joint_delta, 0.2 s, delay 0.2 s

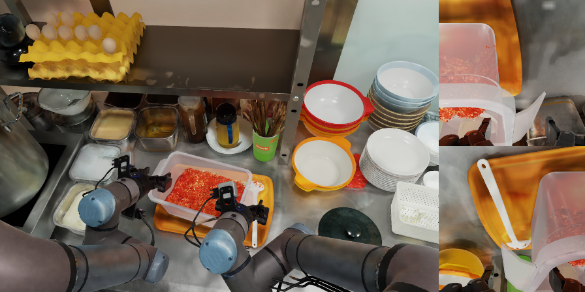R joints 128 -78 135 -181 -129 45, 411 -23 132, 73 -23 -64, 30 95 0, 70. L joints 68 -81 148 -207 -86 -2, 506 260 125, 73 -23 -64, 30 95 0, 70. Camera -16 7 957, 60 6 -80, 4 -100 -5

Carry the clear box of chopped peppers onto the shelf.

R496509501489503496499 L501518500483498502499
